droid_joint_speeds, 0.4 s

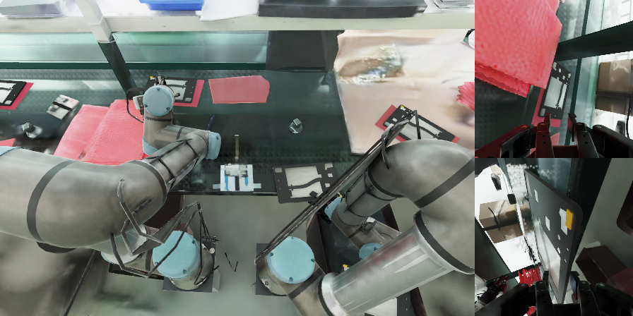R joints -141 -119 -147 -38 159 -199, 252 -281 9, 60 74 -30, -41 -5 -91, 36. L joints 80 -91 134 -177 -69 71, 557 279 218, 71 23 -67, 64 20 74, 29. Camera -117 -23 930, 50 3 -87, 4 -100 -1

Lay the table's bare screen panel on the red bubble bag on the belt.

[0.03, 0.16, -0.02, -0.08, 0.01, 0.07, 0.60, 0.00, 0.00, 0.00, 0.00, 0.00, 0.00, 0.66]
